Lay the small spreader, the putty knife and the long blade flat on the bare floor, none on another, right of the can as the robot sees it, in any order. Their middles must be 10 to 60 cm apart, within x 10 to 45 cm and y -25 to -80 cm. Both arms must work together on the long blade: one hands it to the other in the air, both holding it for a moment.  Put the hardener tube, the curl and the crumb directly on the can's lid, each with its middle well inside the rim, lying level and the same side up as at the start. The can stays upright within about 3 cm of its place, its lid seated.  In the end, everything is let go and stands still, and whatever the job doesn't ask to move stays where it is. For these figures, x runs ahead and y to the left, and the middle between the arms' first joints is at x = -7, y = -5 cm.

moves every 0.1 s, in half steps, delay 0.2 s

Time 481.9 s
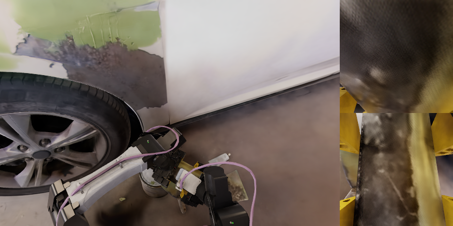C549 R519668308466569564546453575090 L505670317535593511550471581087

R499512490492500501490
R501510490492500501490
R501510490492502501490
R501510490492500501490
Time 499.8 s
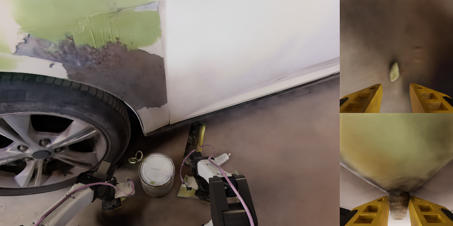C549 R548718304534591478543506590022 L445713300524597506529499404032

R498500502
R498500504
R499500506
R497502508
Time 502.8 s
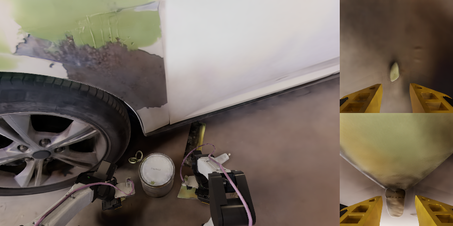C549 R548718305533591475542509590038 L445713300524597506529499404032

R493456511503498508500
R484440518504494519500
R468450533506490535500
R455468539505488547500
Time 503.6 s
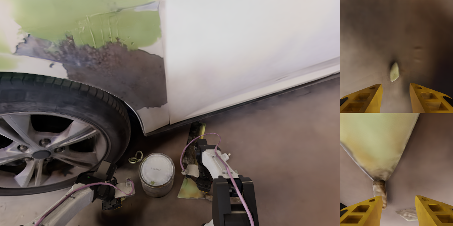C549 R542709317513598485535510593038 L445713300524597506529499404032

R426504570513484564532
R424504574515486564532
R421502576517486564517
R419500578517488566500
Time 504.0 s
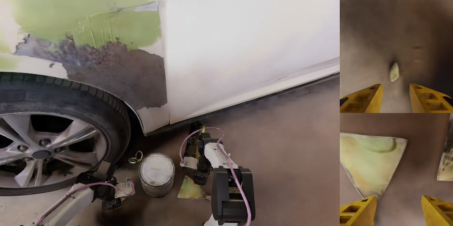C549 R534710327487599489526514595070 L445713300524597506529499404032

R417498577519488566500
R417496577519488566500
R413494575521488567500
R414492573521488567500
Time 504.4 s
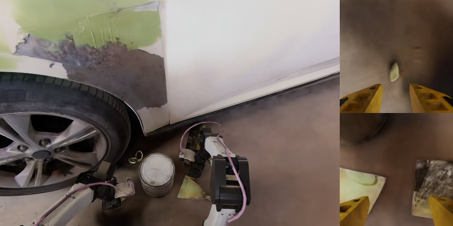C549 R525712339462592494518514597070 L445713300524597506529499404032

R412490571521488569500
R410488569521488569500
R406484564521486569500
R405482558521486569500
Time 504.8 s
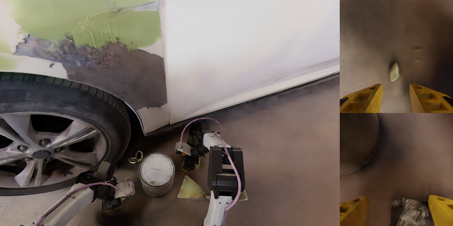C549 R515713349438579498510511599070 L445713300524597506529499404032

R398478551521484569500
R397476543521482569500
R396474535519482566500
R396472531517482564500
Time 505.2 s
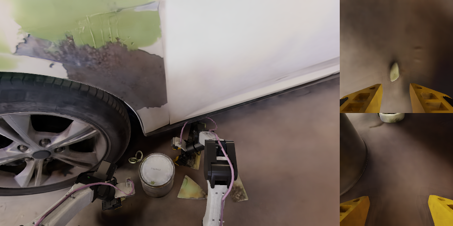C549 R502714357419559499501504600070 L445713300524597506529499404032

R399476523510484555500
R403480520505484547500
R408486510498486534500
R417490503495488526500
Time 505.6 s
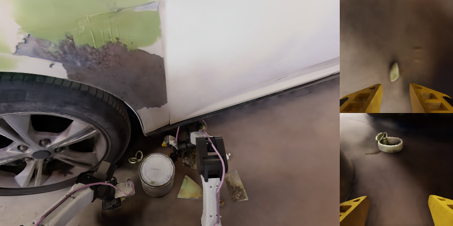C549 R489714361409542495493498600070 L445713300524597506529499404032

R440490497494492519500
R451492493493494513500
R459494491493494509500
R461498490493492507500
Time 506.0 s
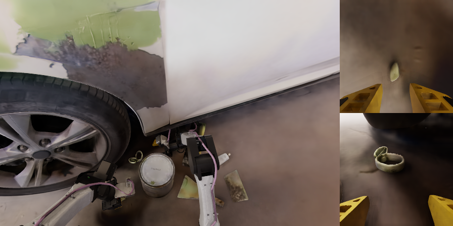C549 R478714361407535488487498599070 L445713300524597506529499404032

R469498491493494507500
R473500487493494505500
R479502486492494503500
R479504486492494503500
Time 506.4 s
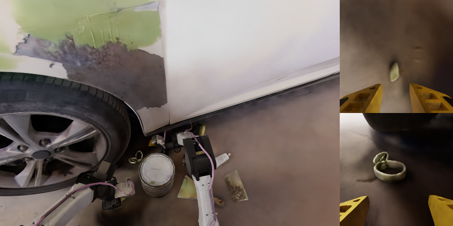C549 R473714360407535485484498599070 L445713300524597506529499404032

R478504483492494501500
R478508481492494499500
R480508482492494499500
R483508486494496499500
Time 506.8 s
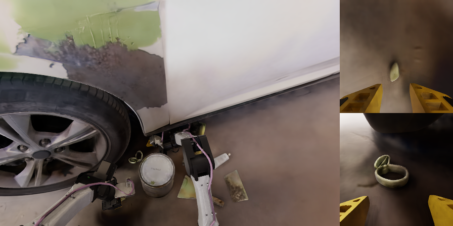C549 R470714359408535483481499598070 L445713300524597506529499404032

R489506491494498501500
R493506493494498501500
R495506493494498503500
R495506493494498503500
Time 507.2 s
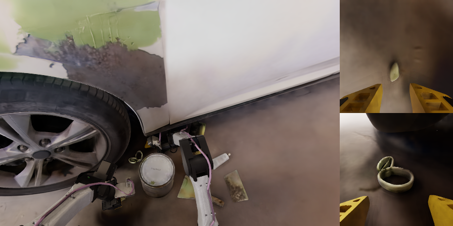C549 R469714358409537481480500598070 L445713300524597506529499404032

R495506493496498504500
R495504493
R494498495
R496496498
